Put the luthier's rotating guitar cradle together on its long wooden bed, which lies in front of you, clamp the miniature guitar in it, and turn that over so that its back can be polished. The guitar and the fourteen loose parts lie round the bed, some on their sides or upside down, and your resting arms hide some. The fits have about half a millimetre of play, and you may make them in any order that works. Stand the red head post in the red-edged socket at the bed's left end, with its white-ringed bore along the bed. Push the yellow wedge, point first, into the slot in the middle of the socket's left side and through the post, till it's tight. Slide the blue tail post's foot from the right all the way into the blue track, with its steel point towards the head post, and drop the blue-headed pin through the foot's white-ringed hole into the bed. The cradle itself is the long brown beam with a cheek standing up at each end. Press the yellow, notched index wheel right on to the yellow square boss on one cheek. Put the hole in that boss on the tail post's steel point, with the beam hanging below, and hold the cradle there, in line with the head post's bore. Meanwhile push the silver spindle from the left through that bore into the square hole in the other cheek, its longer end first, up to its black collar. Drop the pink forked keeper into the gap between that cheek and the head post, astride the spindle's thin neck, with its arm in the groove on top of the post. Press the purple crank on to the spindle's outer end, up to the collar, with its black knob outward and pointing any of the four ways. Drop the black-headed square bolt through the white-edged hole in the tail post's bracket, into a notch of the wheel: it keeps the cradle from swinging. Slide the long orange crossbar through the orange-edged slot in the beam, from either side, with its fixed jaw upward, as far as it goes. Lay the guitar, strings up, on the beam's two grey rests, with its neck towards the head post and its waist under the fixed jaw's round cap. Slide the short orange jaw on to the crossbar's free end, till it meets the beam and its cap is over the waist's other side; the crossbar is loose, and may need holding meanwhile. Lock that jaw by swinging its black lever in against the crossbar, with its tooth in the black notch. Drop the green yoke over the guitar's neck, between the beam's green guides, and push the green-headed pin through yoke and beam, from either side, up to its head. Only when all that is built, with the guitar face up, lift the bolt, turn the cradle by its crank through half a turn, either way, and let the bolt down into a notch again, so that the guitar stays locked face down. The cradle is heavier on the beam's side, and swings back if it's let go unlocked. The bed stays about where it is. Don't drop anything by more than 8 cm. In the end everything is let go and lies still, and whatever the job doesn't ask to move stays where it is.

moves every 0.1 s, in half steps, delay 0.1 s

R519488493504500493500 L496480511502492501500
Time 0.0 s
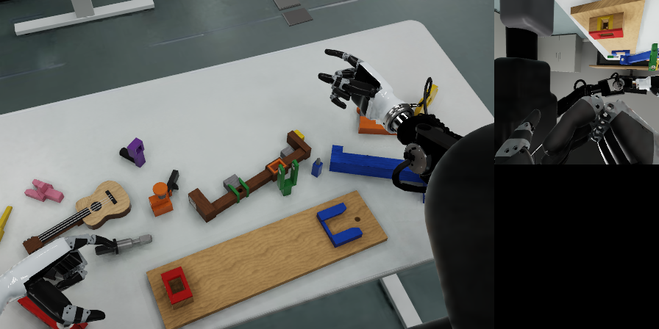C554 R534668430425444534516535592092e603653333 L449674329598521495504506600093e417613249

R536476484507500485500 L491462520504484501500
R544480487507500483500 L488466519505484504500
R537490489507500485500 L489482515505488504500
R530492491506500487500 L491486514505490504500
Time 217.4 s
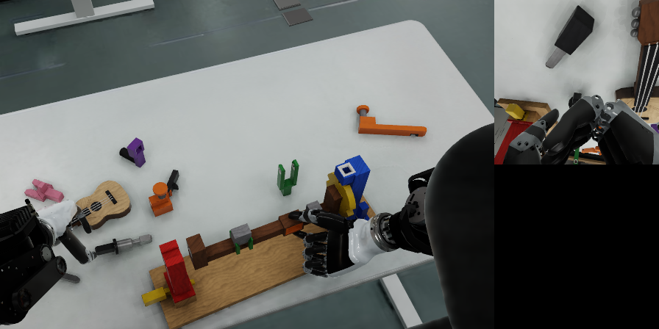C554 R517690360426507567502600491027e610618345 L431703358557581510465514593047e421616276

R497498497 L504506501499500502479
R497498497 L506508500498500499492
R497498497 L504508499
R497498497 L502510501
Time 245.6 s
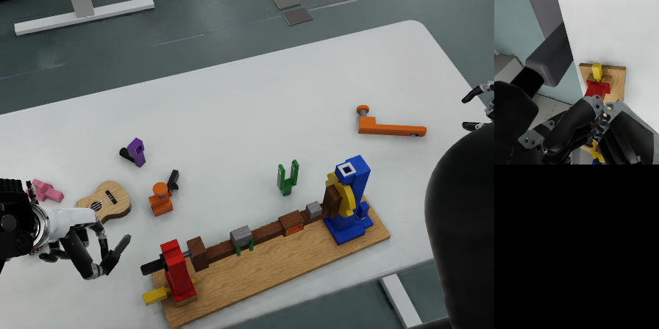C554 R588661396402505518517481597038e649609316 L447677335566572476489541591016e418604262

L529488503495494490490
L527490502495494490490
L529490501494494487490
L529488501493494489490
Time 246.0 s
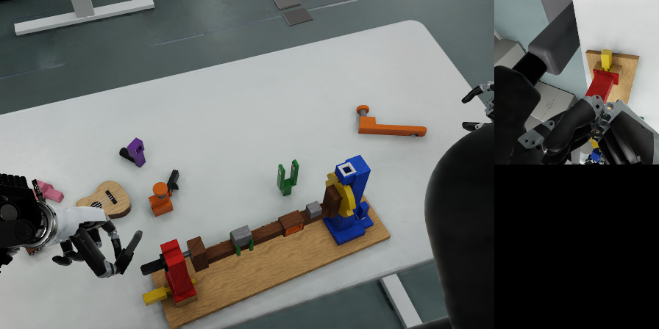C554 R588661396402505518517481597038e649609316 L453675335573564476488546588016e418604264

L527488502495496490490
L527488502495496490490
L527488500495494490490e505484510
L527488500495494490490e505482510
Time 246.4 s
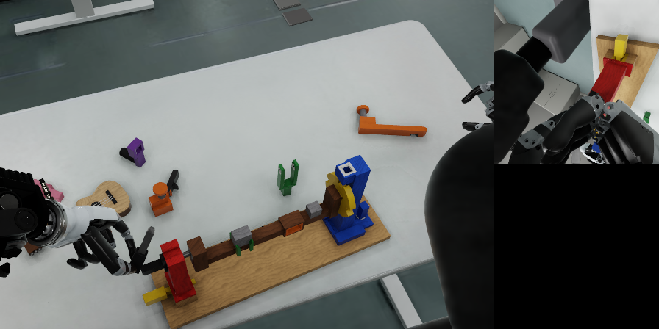C554 R588661396402505518517481597038e649609316 L459673333579557476488552584016e419603265

L522480509501498492490
L520486504498498493490
L525486500495496490490
L527486500495496490490
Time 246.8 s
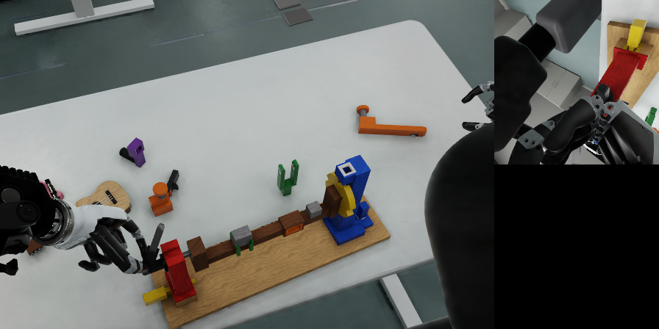C554 R588661396402505518517481597038e649609316 L464670333584549477489556582016e419601266

L527488500495496490490
L527486500495496490490e506482513
L525488500494496492490e508478513
L527476508499498491490
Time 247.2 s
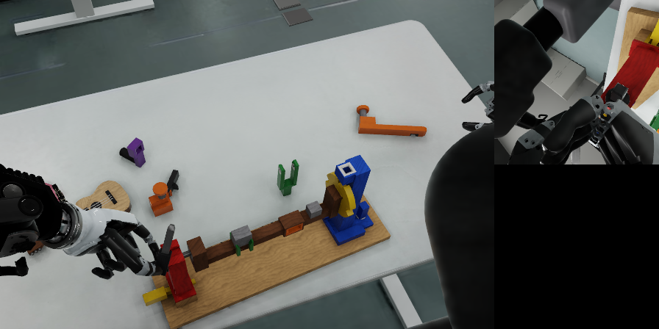C554 R588661396402505518517481597038e649609316 L469669332588542477491562578016e420600268

L527480502497498491490
L525484500494498492490
L527484500494498492490
L527484500495498490490e509480511
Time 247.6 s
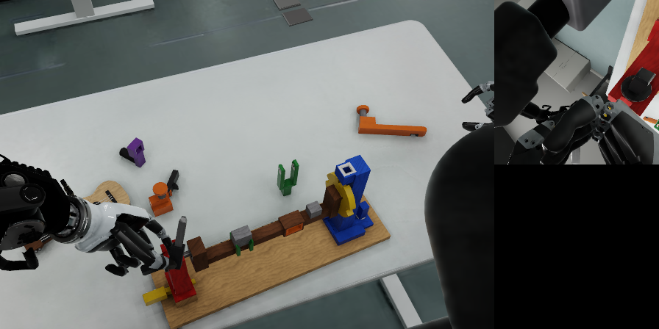C554 R588661396402505518517481597038e649609316 L474665332591535478493565576016e421598269

L525486500495498490490e510478509
L521480507
L544470499494496486490
L569456493483492474490
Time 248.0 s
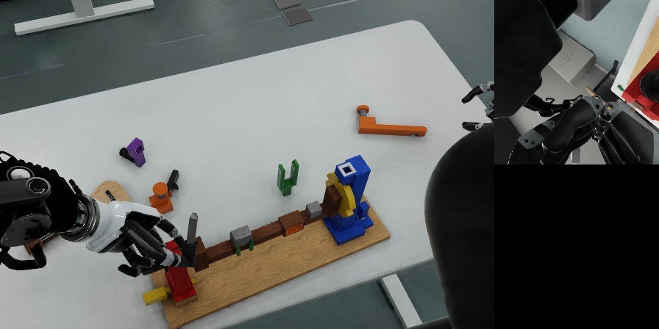C554 R588661396402505518517481597038e649609316 L480662331594527479497569573016e422595271

L576452493480492471490
L571454493482492471490e516474522
L565456493482492471490e519472521
L565444502486492472490
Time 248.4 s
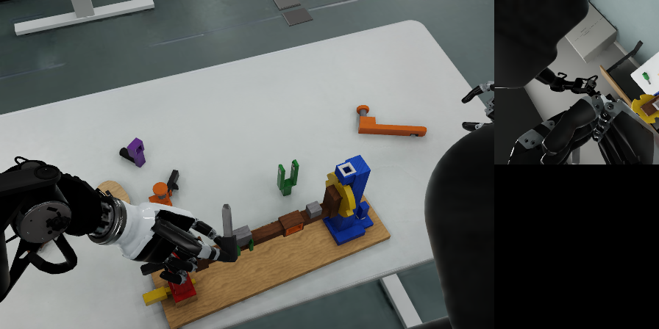C554 R588661396402505518517481597038e649609316 L494653329599502484508579561016e424593274

L556454503482492471490
L548460501480492471490
L539466504479490472490e513490519
L534468505479490472490e514486517
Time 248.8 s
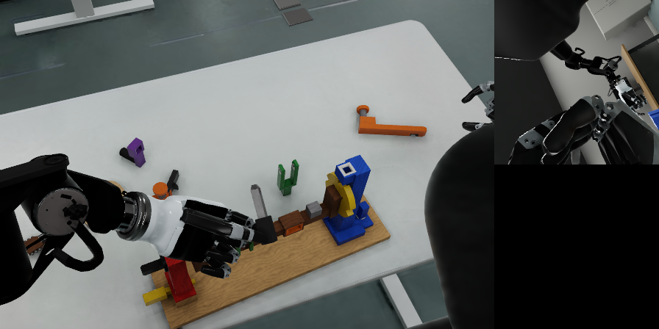C554 R588661396402505518517481597038e649609316 L505643329597478494522583551016e425592277

L530460510481490473490
L524466510479490474490
L517474512477488474490
L512478514477488472490
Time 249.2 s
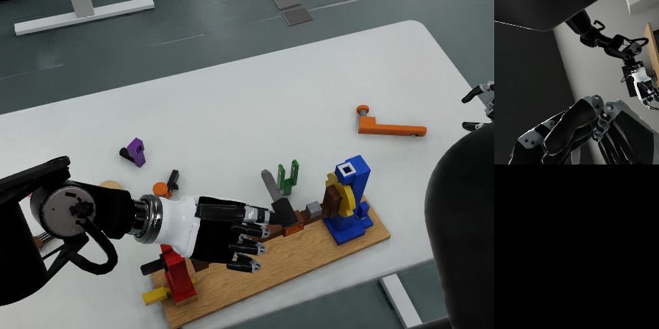C554 R588661396402505518517481597038e649609316 L511635332591459507535585540016e427591280

L510482516477488472490
L510484520477488474490e510504520
L507488523479488474490e512504523
L509486526483490476490
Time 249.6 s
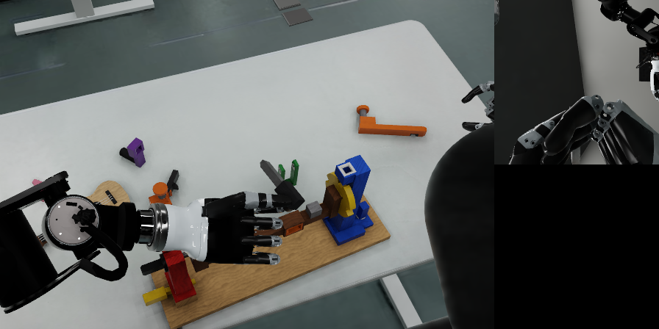C554 R588661396402505518517481597038e649609316 L513630336577442526551581529016e427594283

L505494518488494484490
L503500518488494486490
L500498527485490482490
L501500523486492483490
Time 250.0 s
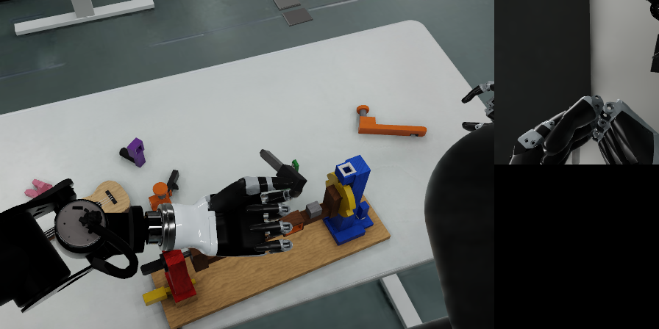C554 R588661396402505518517481597038e649609316 L513629341568436536559577525016e428596285

L502502521486492483490
L500504525485492482490
L500506527485492482490
L504508527485492481490
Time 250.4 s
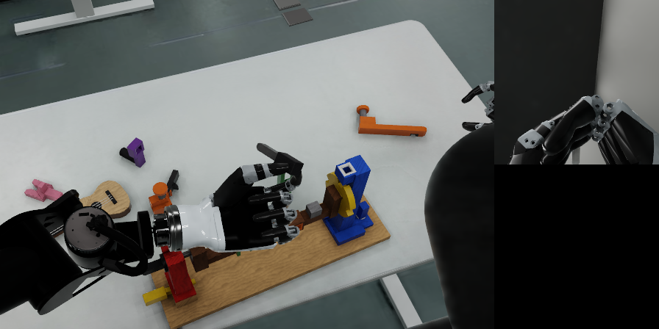C554 R588661396402505518517481597038e649609316 L512628346557432547567571521016e429600288

L507510525484490478490
L508512521485492482490
L510512520486492483490
L514512523485490481490e503546509
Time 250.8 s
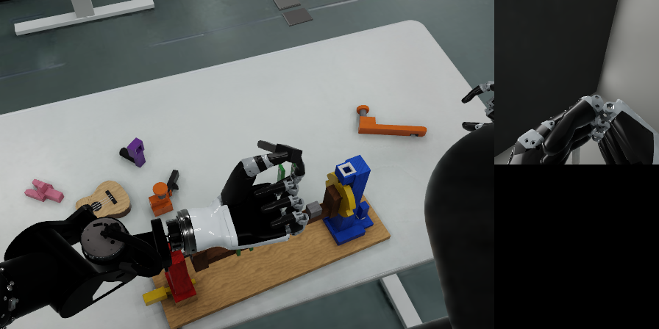C554 R588661396402505518517481597038e650609316 L513630351543431558575563519016e430606291

L513512519485492481490e502548507
L511520518483492482490
L517518520483490480490
L518514516487492481490
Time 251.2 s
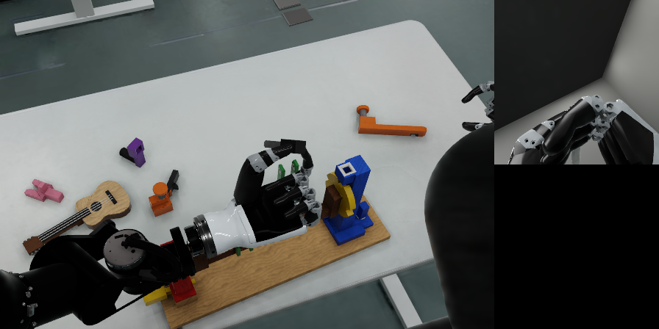C554 R588661396402505518517481597038e650609316 L515632357527433569583553519016e431615293

L521514513487494481490
L520514517485492481490e513550506
L520514515485492481490e511552504
L519524512483492480490
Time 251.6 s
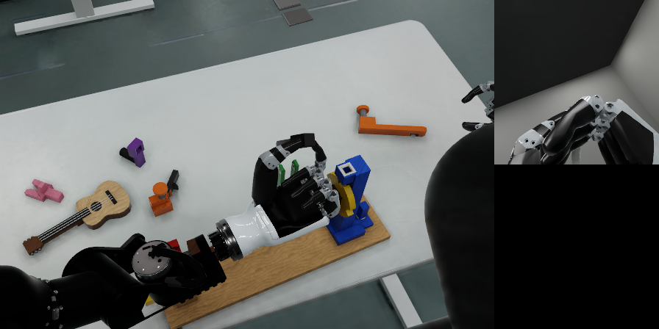C554 R588661396402505518517481597038e650609316 L518634360516436575588544519016e434622295

L523520514483492480490
L525516514485492481490
L525514512485492481490
L525516512486492479490e527556500
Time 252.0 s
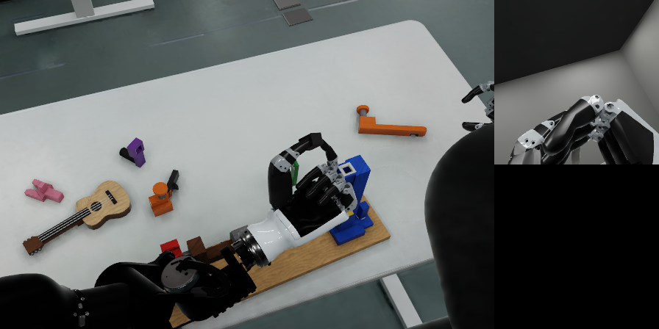C554 R588661396402505518517481597038e650609316 L521637363502444583592534521016e438630297

L526514510486492479490e528560496
L526524510483492480490
L526518510487494481490
L524512510488494484490
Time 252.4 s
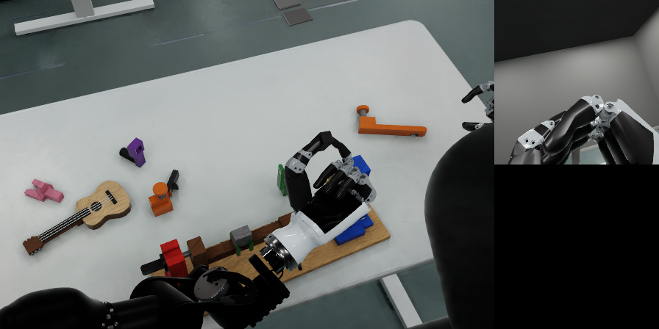C554 R588661396402505518517481597038e650609316 L525640366489453588594523524016e443640297

L518510508490496486490
L517506505492496487490e523538488
L517506505494496487490e522542484
L518516504489498488490
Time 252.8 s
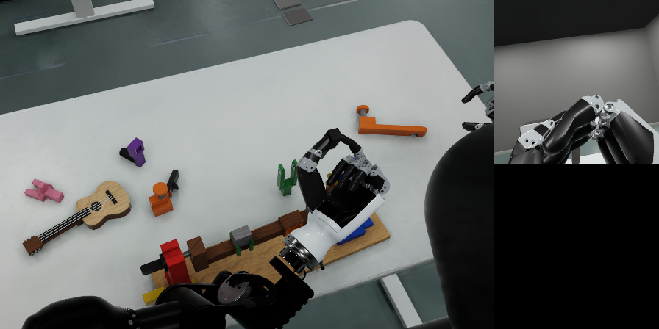C554 R588661396402505518517481597038e650609316 L529642367481461590595514526016e449647297

L515510505491498489490
L513506506494496492490
L513504506494496492490
L510502503496498492490e514520490
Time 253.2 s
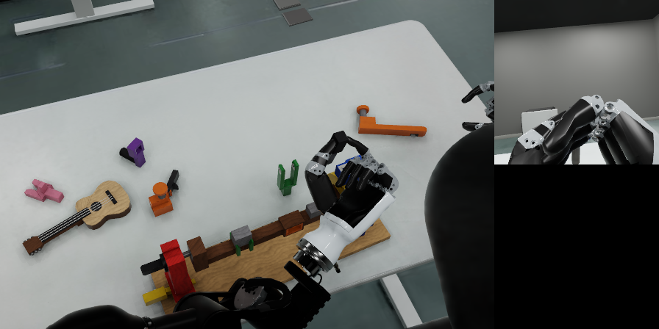C554 R588661396402505518517481597038e650609316 L531644369476467592596509528016e453651296

L510500501497500495490e512522487
L510508501495500494490
L510504501496500492490
L512502502496500492490
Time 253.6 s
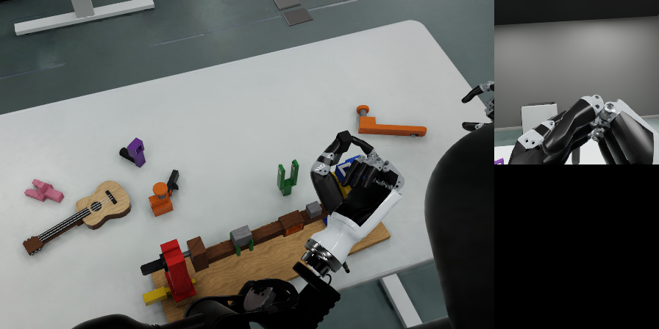C554 R588661396402505518517481597038e650609316 L533644369475471592596506528016e455654294

L511500504496500492490
L510500501496500492490
L510500501496500492490
L512500502496498492490
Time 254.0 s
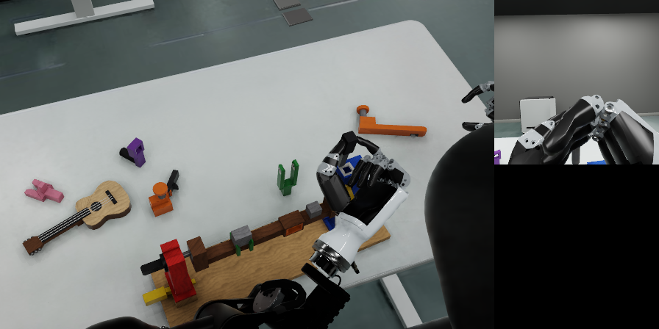C554 R588661396402505518517481597038e650609316 L534645369474474593596502528016e458656294

L512500502496498492490
L512502502496500492490e518516491
L506502502e511514491
L504504499
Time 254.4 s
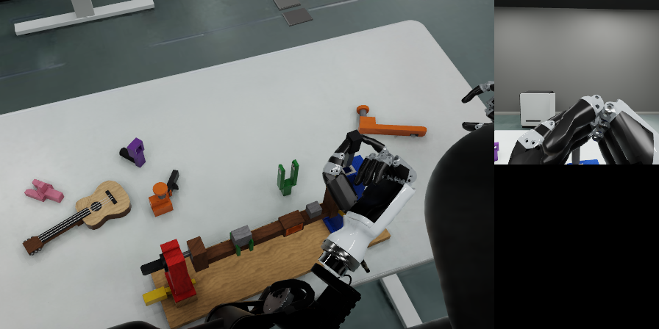C554 R588661396402505518517481597038e650609316 L536645369472478593596498528016e461658293

hold
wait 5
L500500500501502498490
L498502499501504496490
L498506499
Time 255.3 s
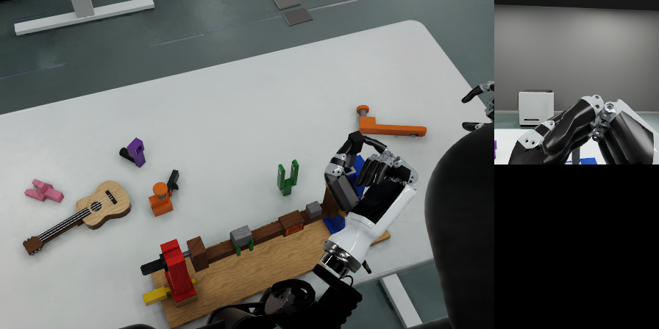C554 R588661396402505518517481597038e650609316 L537645369473478594596497527016e461659293

L497510501
L497510501
L500510500
L501510498
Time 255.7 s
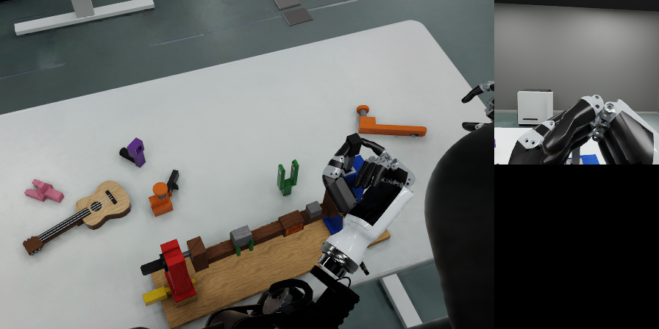C554 R588661396402505518517481597038e650609316 L536646369473478594596497527016e461659292

L501510498
L500510500
L500512500
L500512500
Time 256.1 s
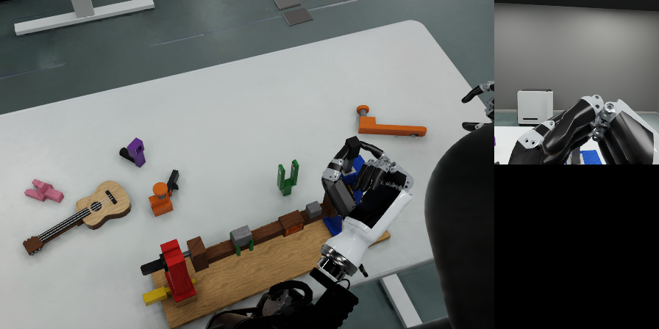C554 R588661396402505518517481597039e650609316 L536648369473478594596497527016e462660291

L500512500
L501510498
L503512499
L502508501
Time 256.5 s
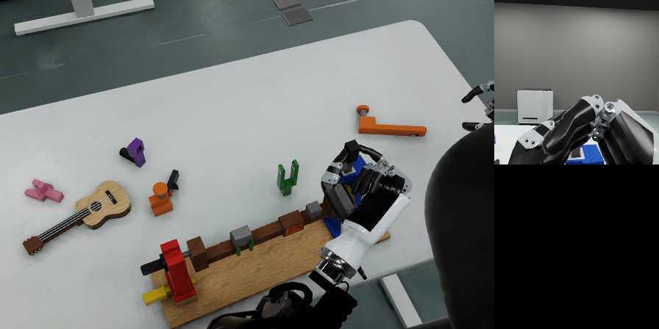C554 R588661396402505518517481597039e650609316 L536650369473478594596497527016e462661291

L500508500
L500510500
L500512500
L501512498
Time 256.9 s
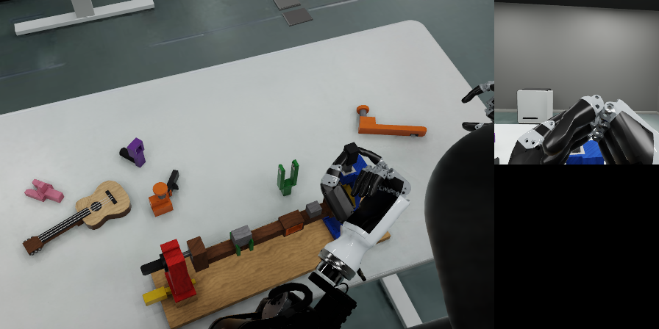C554 R588661396402505518517481597039e650609316 L536652369473478594596497527016e463661290

L501512498
L500512500
L500508500
L500508500
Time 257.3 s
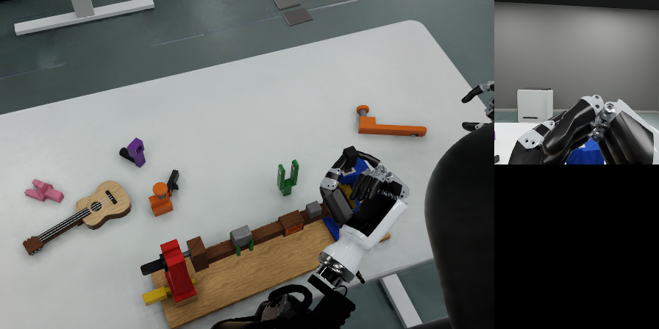C554 R588661396402505518517481597039e650609316 L536654369473478594596497527016e464662289

L500508500
L500510500
L503510499
L503512499
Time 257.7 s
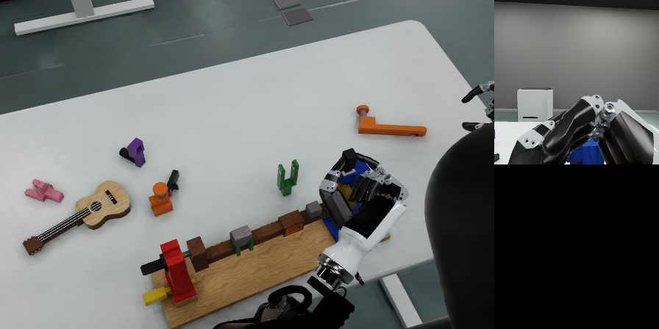C554 R588661396402505518517481597039e650609316 L536655369473478594596497527016e464663289

L500512500
L500508500
hold
hold
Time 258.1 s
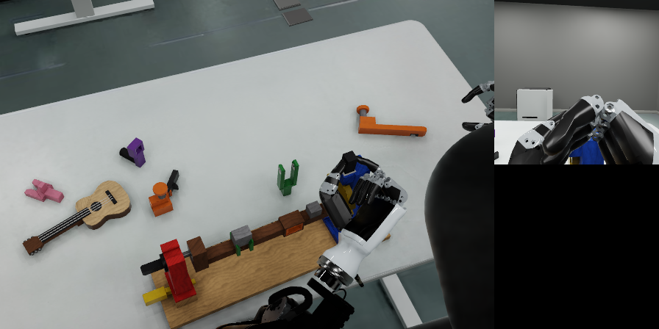C554 R588661396402505518517481597039e650609316 L536656369473478594596496527016e465663289

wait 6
L500504500499500502540
L500504500499500502540
L500502500500500500525
L498498499500500500506
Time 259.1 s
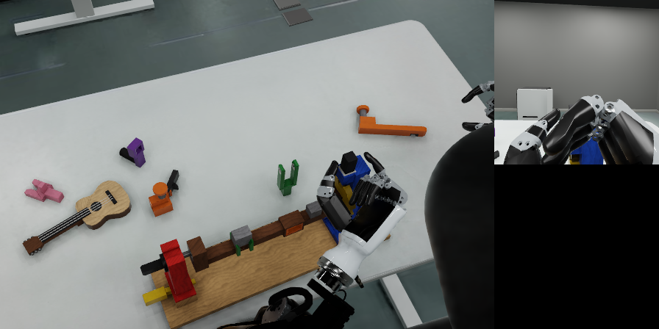C554 R588661396402505518517481597039e650609316 L536657369473478594596497527045e465663289

hold
hold
hold
hold
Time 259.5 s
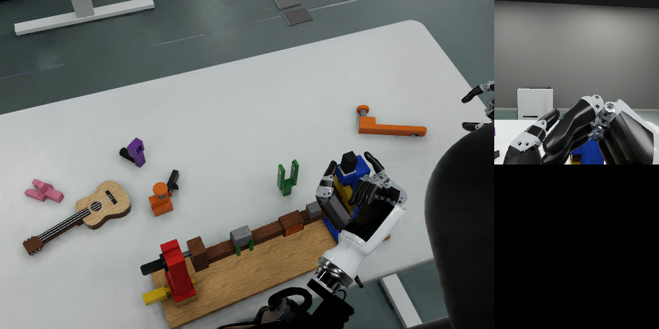C554 R588661396402505518517481597039e650609316 L536657369473478594596497527045e464663289

hold
L494476494494500494500
L487454489487500488500
L478458495488498490500
L473476504491498495500
L472484508493498496500
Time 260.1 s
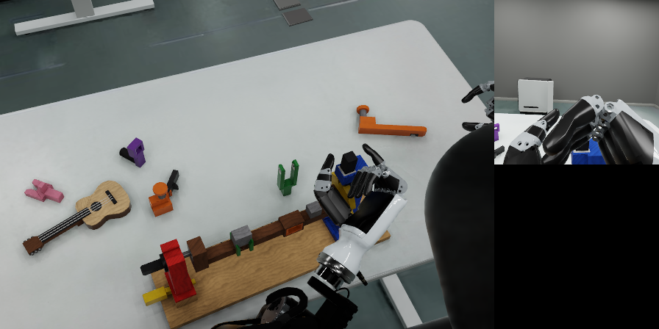C554 R588661396402505518517481597039e650609316 L533651368472487595596493528046e460661289

L475486507493500496500
L475486507491500495500
L474486509490498497500
L474484509492498498500
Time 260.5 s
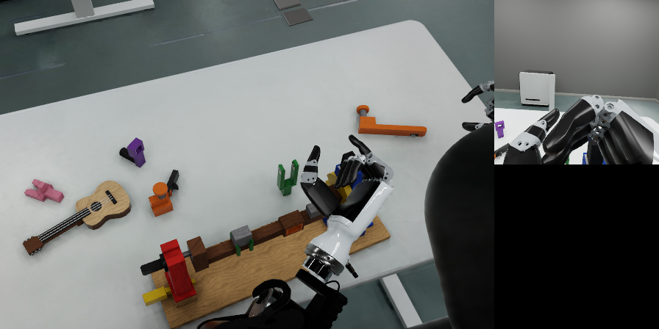C554 R588661396402505518517481597039e650609316 L528648370471494595595492529046e455659288

L484490503
L484494505496500499500
L479494512492498498500
L472490514492498498500
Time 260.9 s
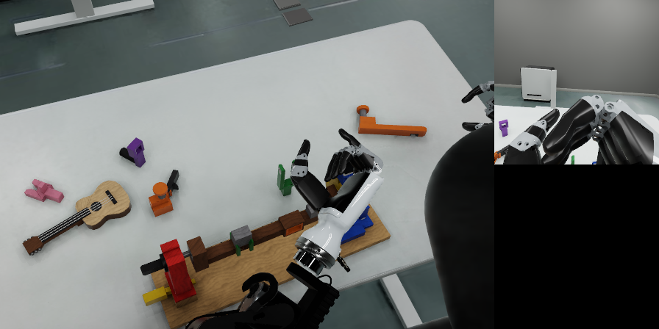C554 R588661396402505518517481597039e650609316 L524646372470499595595492530046e452657288

L475490511492498498500
L473490512492498498500
L475490513492498498500
L475490513492498498500
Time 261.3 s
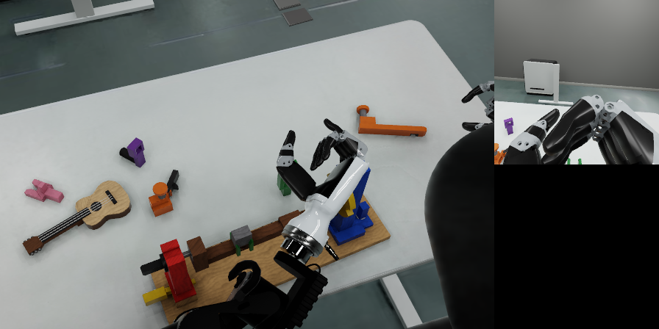C554 R588661396402505518517481597039e650609316 L518644374468506595594491532046e448655288

L480492510494498498500
L478496510494498500500e486484504
L475500513492496499500e484484503
L472498514492496498500
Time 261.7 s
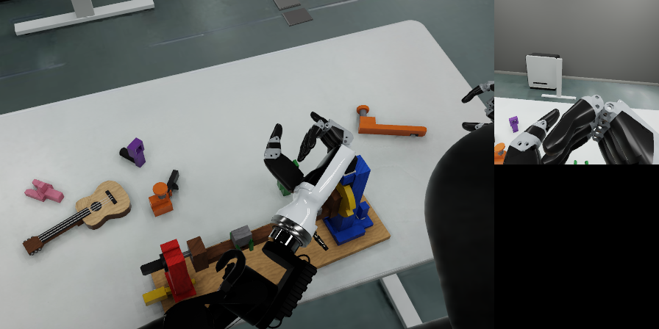C554 R588661396402505518517481597039e650609316 L514643377467511594594492534046e446653288

L474498515492496498500
L475500513492496498500
L475500513492496498500
L474502515492496498500
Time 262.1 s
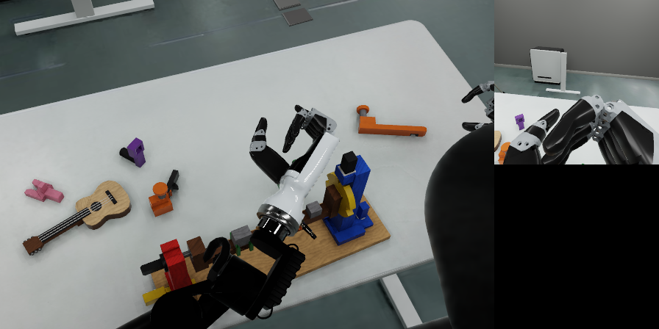C554 R588661396402505518517481597039e650609316 L509643379465517592593492537046e444651288

L477500512494498498500
L478506510492498498500
L476512509490496497500
L477514507492496498500
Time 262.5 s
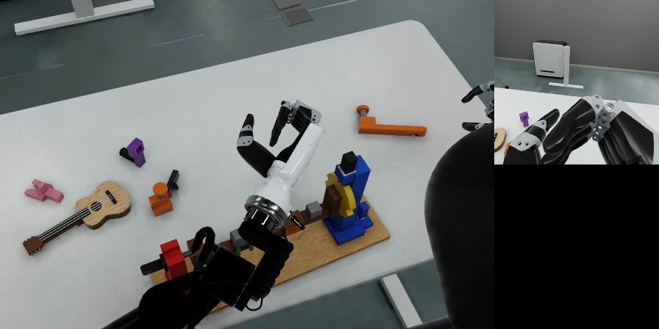C554 R588661396402505518517481597039e650609316 L505644382463523590592492539046e442650287

L477516507491496495500e501516484
L474518510491494495500e504520480
L477524507489496496500
L479520508489496494500
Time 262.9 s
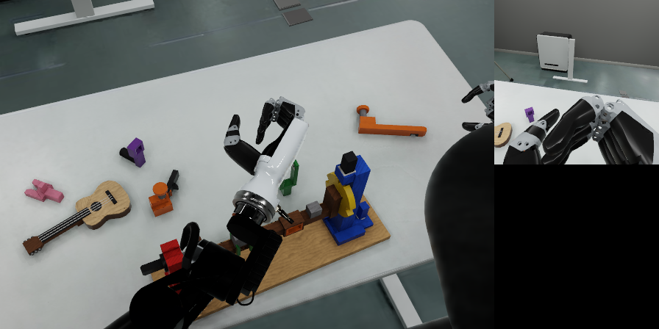C554 R588661396402505518517481597039e650609316 L500647383461529588590492542046e442652285

L479514506493496496500
L481518507492496498500e507518483
L477520507492496498500e510522482
L482530505491496495500
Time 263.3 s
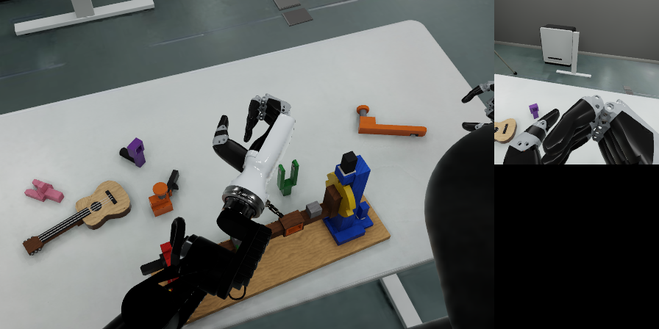C554 R588661396402505518517481597039e650609316 L495649385460534585589492545046e442653283

L480526504492496493500
L479522506492496493500
L479522508491496495500e511518487
L477522507491494495500e515522486
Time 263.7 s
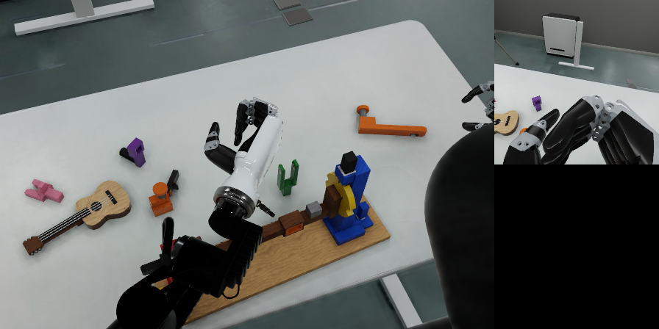C554 R588661396402505518517481597039e650609316 L491653386459540582587491548046e442655281

L487526502491496495500
L486524504493496496500
L481522507493496496500
L481524507494496494500e514518488
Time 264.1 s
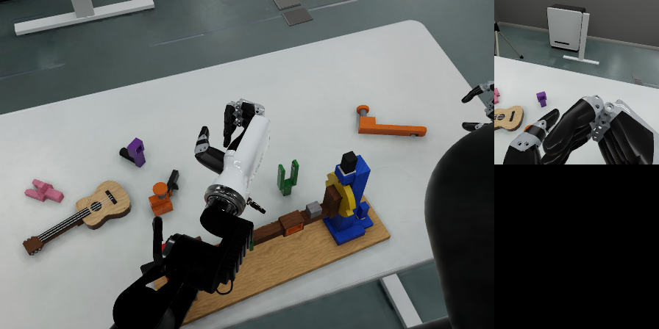C554 R588661396402505518517481597039e650609316 L487658388458546578585492551046e444658279

L479522506493496496500e519522487
L484532503489496494500
L484526505492496493500
L484524505494496494500
